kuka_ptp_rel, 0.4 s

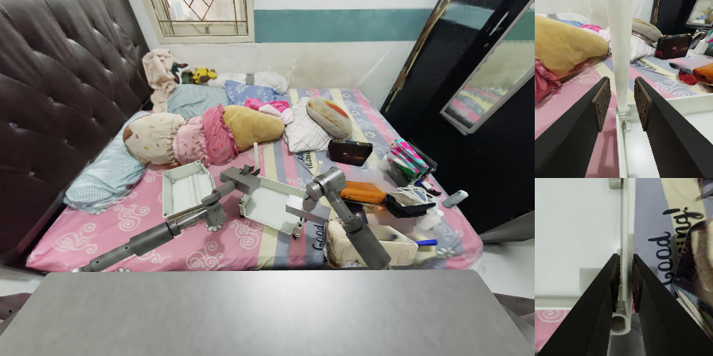R joints 115 -113 -102 -96 -6 104 54, 432 -161 108, 23 -10 -97, -40 -92 0, 10. L joints 67 105 -52 -79 34 29 -57, 647 51 181, 80 -47 -36, -51 -86 0, 26. Torso joints 21. Base. Head 0 49. Camera 82 -2 774, 66 -1 -75, -1 -100 0

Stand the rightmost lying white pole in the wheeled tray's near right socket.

R: PTP_REL {A1 0.00, A2 0.00, A3 0.00, A4 0.00, A5 0.01, A6 -0.15, A7 -0.04}
R: GRIP(26.4)
L: PTP_REL {A1 7.57, A2 -5.12, A3 3.02, A4 -13.57, A5 -4.06, A6 5.92, A7 3.16}
L: GRIP(24.2)
SET_base({forward 0.0, left 0.0, turn_left -0.06})
